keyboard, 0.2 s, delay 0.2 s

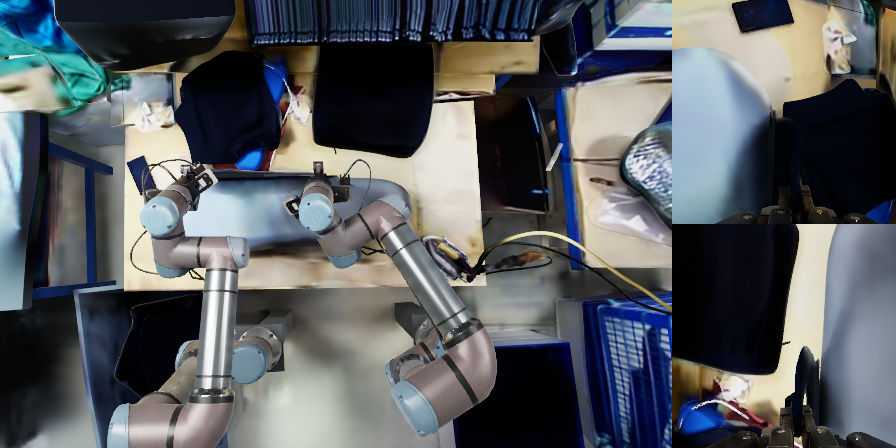R -44 1249 226, -1 90 43, 2 43 -90, 9. L -391 1244 216, -1 90 43, -2 -43 90, 9. Camera 1543, 0 100 7, 100 0 0

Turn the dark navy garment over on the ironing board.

R> f7 s9 x9 L> f7 s9 x9
